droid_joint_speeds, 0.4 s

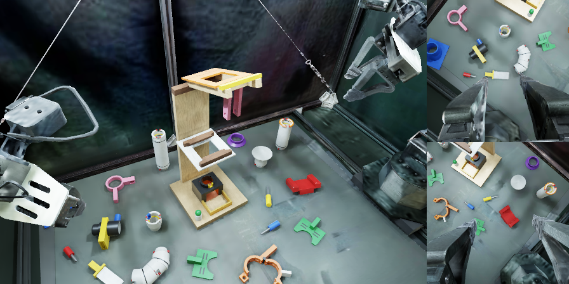R joints -4 -39 19 -23 82 40, 94 -239 352, 42 41 -81, 70 -71 0, 68. L joints 13 -47 37 16 71 -30, 106 273 269, 35 -41 -84, -75 -66 1, 40. Camera -225 189 633, 67 -32 -67, -42 -91 1

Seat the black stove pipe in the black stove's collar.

[0.00, 0.00, 0.00, 0.00, 0.00, 0.00, 0.01, 0.10, 0.50, 0.42, 0.49, -0.61, -1.02, 0.43]
